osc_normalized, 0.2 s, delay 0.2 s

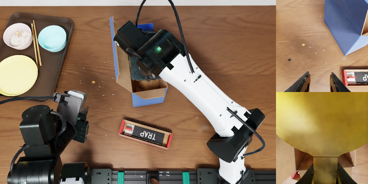R 318 24 253, 30 1 -95, 8 -100 2, 20. L 190 211 274, 72 -25 -65, -33 -95 0, 22. Camera 18 52 908, 33 1 -94, 0 -100 -1

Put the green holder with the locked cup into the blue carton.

[0.024, -0.007, -0.160, -0.003, 0.043, 0.002, 1.00, 0.000, 0.000, 0.000, 0.000, 0.000, 0.000, 0.50]
